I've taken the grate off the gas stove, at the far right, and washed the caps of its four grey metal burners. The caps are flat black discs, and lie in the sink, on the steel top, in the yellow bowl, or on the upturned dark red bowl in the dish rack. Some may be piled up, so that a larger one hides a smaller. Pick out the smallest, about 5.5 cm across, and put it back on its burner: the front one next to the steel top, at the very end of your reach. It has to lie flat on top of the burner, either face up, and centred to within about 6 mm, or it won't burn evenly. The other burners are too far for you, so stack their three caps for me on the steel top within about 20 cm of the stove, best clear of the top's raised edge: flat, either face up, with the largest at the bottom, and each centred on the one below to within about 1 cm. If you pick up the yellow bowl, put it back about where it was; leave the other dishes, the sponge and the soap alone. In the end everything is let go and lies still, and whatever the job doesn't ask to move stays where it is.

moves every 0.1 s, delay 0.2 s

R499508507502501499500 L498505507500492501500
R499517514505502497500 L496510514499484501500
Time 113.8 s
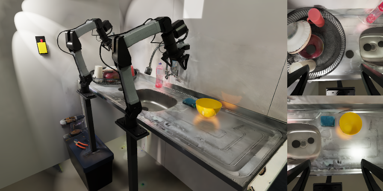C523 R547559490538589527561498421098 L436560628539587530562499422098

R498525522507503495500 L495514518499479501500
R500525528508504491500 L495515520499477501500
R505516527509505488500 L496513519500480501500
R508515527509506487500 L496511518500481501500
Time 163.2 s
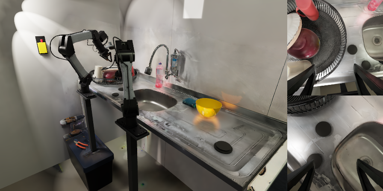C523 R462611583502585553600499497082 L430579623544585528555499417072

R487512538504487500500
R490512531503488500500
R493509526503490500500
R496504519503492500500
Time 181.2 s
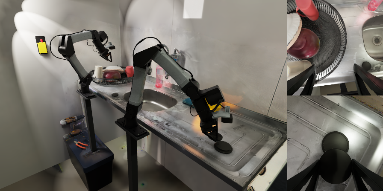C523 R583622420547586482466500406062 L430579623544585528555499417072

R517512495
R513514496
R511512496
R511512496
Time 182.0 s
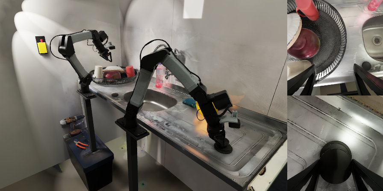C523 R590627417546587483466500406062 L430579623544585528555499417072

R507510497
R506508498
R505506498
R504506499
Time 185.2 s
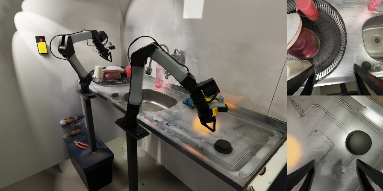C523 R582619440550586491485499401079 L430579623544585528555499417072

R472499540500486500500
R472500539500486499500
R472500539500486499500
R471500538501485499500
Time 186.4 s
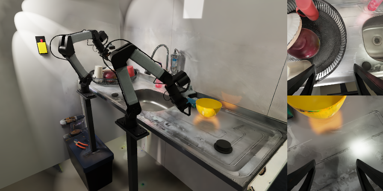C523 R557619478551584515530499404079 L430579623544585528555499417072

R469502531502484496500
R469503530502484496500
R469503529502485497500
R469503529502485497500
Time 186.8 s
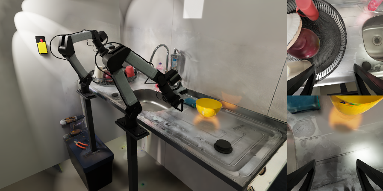C523 R548619489550582527547499412079 L430579623544585528555499417072

R468503529503485497500
R470503525503486497500
R469503524503486496500
R469502524503486496500
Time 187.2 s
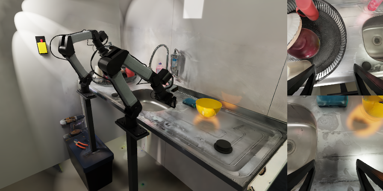C523 R537620500546580538564500423079 L430579623544585528555499417072

R471502522503487496500
R472502521503487497496
R471503522503487497500
R472503520503487497500
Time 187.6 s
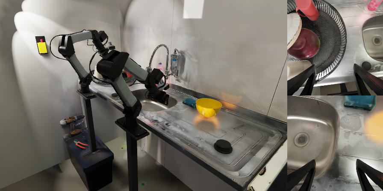C523 R527620509540578548577500436078 L430579623544585528555499417072

R470502521504487497500
R470501521504487497500
R470501521505487497500
R470502521505487497500
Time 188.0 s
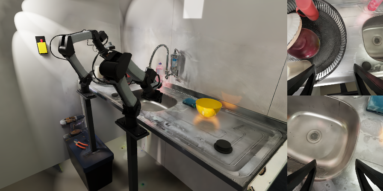C523 R516621518532576557587500451076 L430579623544585528555499417072

R470503521504487497500
R469502522504487498500
R469500524505487498500
R469498525506488498500
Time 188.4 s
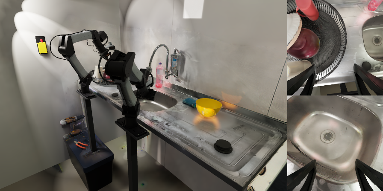C523 R504622525522574564595500468076 L430579623544585528555499417072

R469495527507488498500
R469492529508489498500
R469489532509489498500
R470486534510489499500
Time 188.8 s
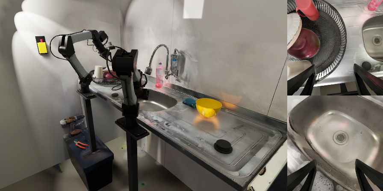C523 R492624532511573567599500484076 L430579623544585528555499417072

R470485534510490499500
R469485534509490499500
R467486533509490500500
R468487533509491500500
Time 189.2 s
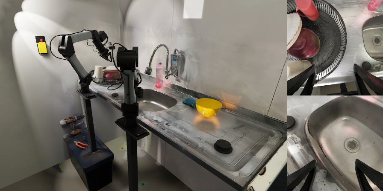C523 R481623541502570572600500498076 L430579623544585528555499417072

R468488533509491500500
R468488533509491500500
R467488533509491500500
R467488533509491501500
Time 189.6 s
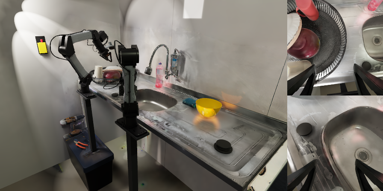C523 R470622550493566575600500509076 L430579623544585528555499417072

R466489532508490501500
R468492530508491501500
R471494526507491500500
R475496521506492500500
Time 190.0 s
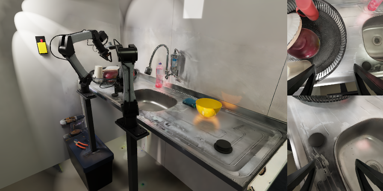C523 R460621560486562577599501517076 L430579623544585528555499417072

R479496517505493500500
R482495515505494500500
R487494511505495500500
R490497508504496500500
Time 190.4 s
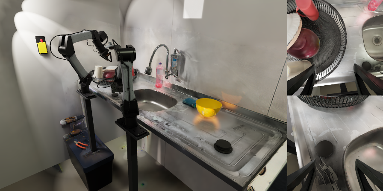C523 R453622566482560578597500523076 L430579623544585528555499417072

R492499506504496500500
R491501507503496500500
R491502507503496500500
R490500507504496500500
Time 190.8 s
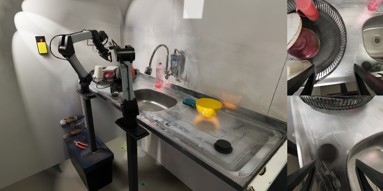C523 R452623567480559578597500524076 L430579623544585528555499417072

R490500507504496500500
R492498505504496500500
R494496504503497500500
R496494503503497500500
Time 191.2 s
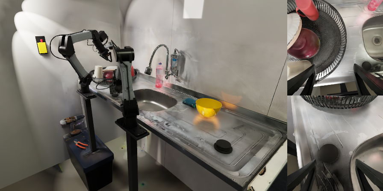C523 R450625569479559578597500526076 L430579623544585528555499417072

R496495503503497500500
R496495502503497500500
R497495502503498500500
R498496502
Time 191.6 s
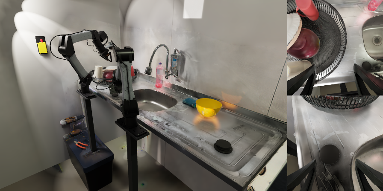C523 R449625569478558579596500527076 L430579623544585528555499417072

R499498501
hold
hold
hold
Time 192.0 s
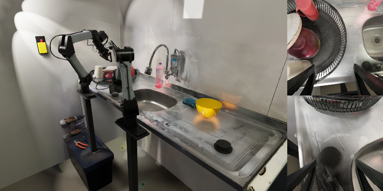C523 R449624570477556580596500528076 L430579623544585528555499417072

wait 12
R494505506499500500495
R488509512499500500495
R485512516500500500494
R487510517501500500495
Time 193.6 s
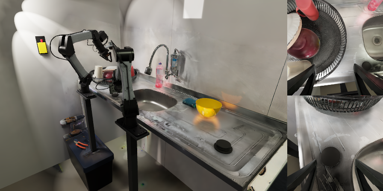C523 R448626571476557579596500529072 L430579623544585528555499417072

R492507515
R497500512502503501500
R498499510503503501500
R498498509503503501500
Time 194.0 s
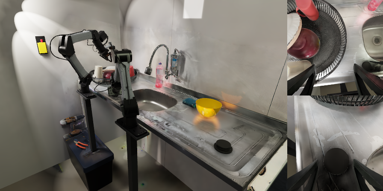C523 R444632573475559577595499531067 L430579623544585528555499417072

R498502509503503501500
R499503509502503501500
R500499508503503501500
R501500507502502501500
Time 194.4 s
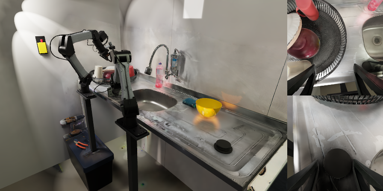C523 R443634574475558577595499531067 L430579623544585528555499417072

R501503506
R501504505
R501504504
R502504502
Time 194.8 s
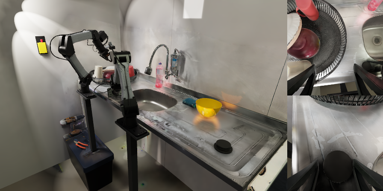C523 R442634576475556579595500531067 L430579623544585528555499417072

R502504501499502500495
R503504501499502500495
R503504501499502500494
R503504500499502500494
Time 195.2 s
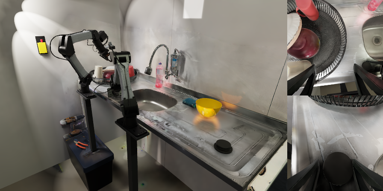C523 R442634576475555579595500530063 L430579623544585528555499417072

R503504500499502499494
R503503499498502499494
R503503499498501499494
R502503498498501499494
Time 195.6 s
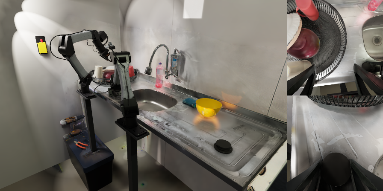C523 R442634577475555580596500529054 L430579623544585528555499417072

R502503498498500499495
R502503498499500499495
R501503498499500499507
R501503498
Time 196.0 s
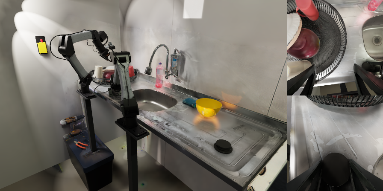C523 R442634577476555580596500529054 L430579623544585528555499417072

R501503498
R501503498
R501503498
R501503498
R501503498
R501503498
R501503498
R501503498
R501503498
R501503498
R501490498
R501478498
R508470492498502499500
R512463489499503500500
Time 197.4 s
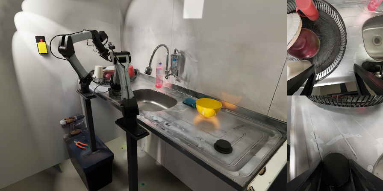C523 R443634576477557579596500528054 L430579623544585528555499417072

R520461484502504502500
R524459484505506503500
R527460486507507504500
R528462487508508505500
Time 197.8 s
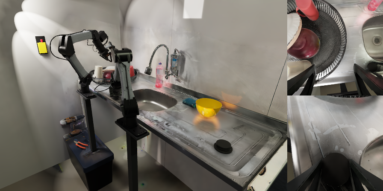C523 R449631567483565574597497525054 L430579623544585528555499417072

R528463488508508505500
R528465488509508505500
R528466489509509505500
R528468488509509505500
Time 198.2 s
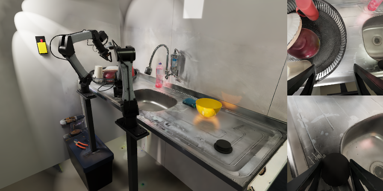C523 R461629558491568573599496516054 L430579623544585528555499417072

R528469489509509505500
R529470489509510505500
R530472488509510504500
R529473488509510504500
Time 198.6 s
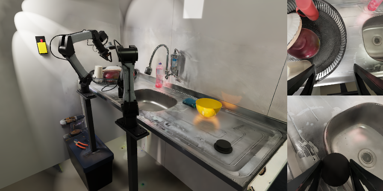C523 R472628549499570572600496505054 L430579623544585528555499417072

R530474488509511504500
R531475489509511504500
R531476489509511503500
R532478489509511503500
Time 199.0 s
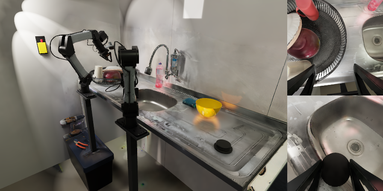C523 R483627540508571570600496493054 L430579623544585528555499417072

R532478489509512503500
R532479489509512502500
R532479490509512502500
R533479489509512502500
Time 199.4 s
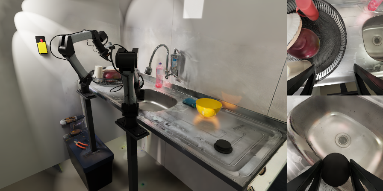C523 R495626532518572568598496478054 L430579623544585528555499417072

R533480490509512501500
R532480490509512501500
R531480490509511501500
R531480491509511501500
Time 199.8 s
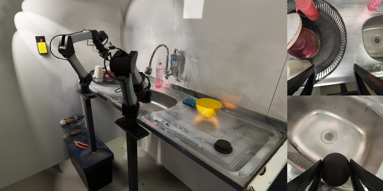C523 R507626524530572562592496461054 L430579623544585528555499417072

R531480491509511500500
R532480491509511499500
R530480492509509499500
R531479492509509498500
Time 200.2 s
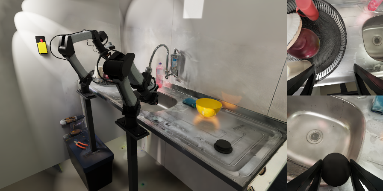C523 R518625515540573555583496444054 L430579623544585528555499417072

R532479492509510497500
R531477494509509496500
R534475494510509496500
R536473493510510495500
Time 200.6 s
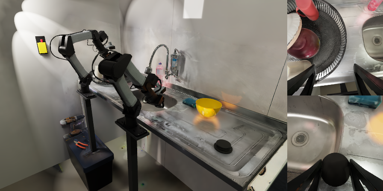C523 R528626506547575545572496431054 L430579623544585528555499417072

R537471495510509494500
R538468496510509493500
R541467495510509492500
R541467494510509492500
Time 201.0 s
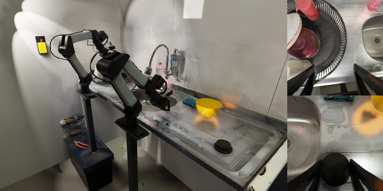C523 R536627497553577536560496420054 L430579623544585528555499417072

R542468491509508492500
R543467489509508491500
R543467489509508491500
R543467488508508490500
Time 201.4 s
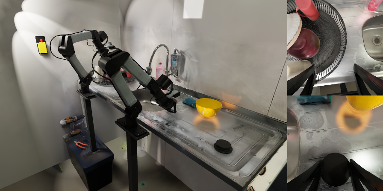C523 R546625488557578527546497411054 L430579623544585528555499417072

R544467486508508490500
R544466485507507489500
R545466483507507489500
R545466482506507488500
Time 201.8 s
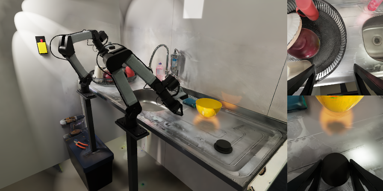C523 R554624478560578517531497405054 L430579623544585528555499417072

R545466482506507488500
R545466480505507487500
R546465478505506487500
R546465477505506486500
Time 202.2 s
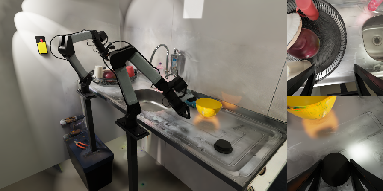C523 R562623468561579509518497402054 L430579623544585528555499417072

R547464476504506486500
R547464475504506485500
R547464475503506485500
R547464473503506484500
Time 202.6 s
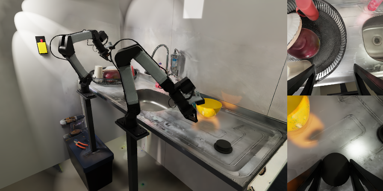C523 R570622457561579501506497400054 L430579623544585528555499417072

R547463471502506484500
R547463470502506483500
R548462468501506483500
R548462467501505483500
